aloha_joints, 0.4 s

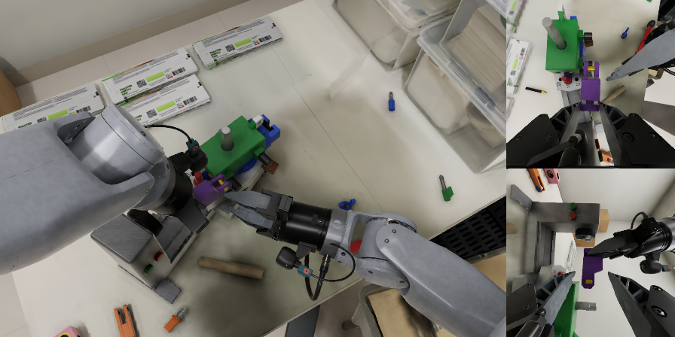R joints -118 -59 82 -117 -72 -23 -9, 366 -71 172, 72 69 -1, -1 2 100, 54. L joints -30 -72 45 -101 -100 36 -14, 395 -8 169, 8 -27 -96, -97 -25 -1, 28. Camera 117 23 809, 41 -21 -89, -47 -89 0
[-0.523, -1.248, 0.788, -1.759, -1.748, 0.632, -0.245, 0.34, -2.065, -1.028, 1.431, -2.040, -1.252, -0.406, -0.153, 0.65]

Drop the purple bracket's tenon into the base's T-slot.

[-0.521, -1.254, 0.785, -1.755, -1.748, 0.631, -0.245, 0.00, -2.065, -1.028, 1.431, -2.040, -1.252, -0.406, -0.153, 0.66]
